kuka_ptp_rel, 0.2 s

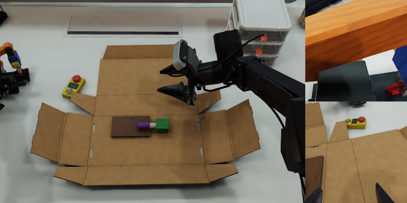R joints 13 137 106 -16 -61 -45, 509 -34 82, 12 92 -37, 99 -13 -1, 58. L joints 13 125 71 28 1 0, 564 422 31, 86 18 -47, 20 -98 0, 43. Camera 11 -7 698, 58 0 -82, 0 -100 0

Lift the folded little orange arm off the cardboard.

R: GRIP(59.1)
L: PTP_REL {A1 0.38, A2 3.24, A3 -0.31, A4 3.68, A5 0.12, A6 -0.01}
L: GRIP(26.5)
